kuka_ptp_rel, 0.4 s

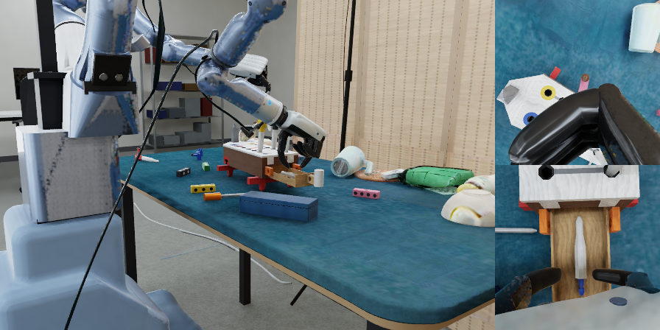R joints 58 -89 15 -107 -5 82 -48, 415 -178 79, 5 37 -93, 99 -14 0, 33, tips -7 94 118, -23 118 144, -25 79 89, -39 79 74, -58 82 68. L joints -53 -67 -29 -90 96 26 26, 498 88 232, 26 -12 -96, 45 -86 23, 20, tips 2 98 118, 24 115 143, 24 77 86, 39 75 74, 56 75 66. Camera -234 -966 266, 54 82 -18, 84 -55 0

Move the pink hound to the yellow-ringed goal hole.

R: GRIP(30.0)
L: PTP_REL {A1 -1.51, A2 -1.48, A3 0.10, A4 -10.64, A5 -44.32, A6 8.82, A7 39.43}
L: GRIP(0.0)
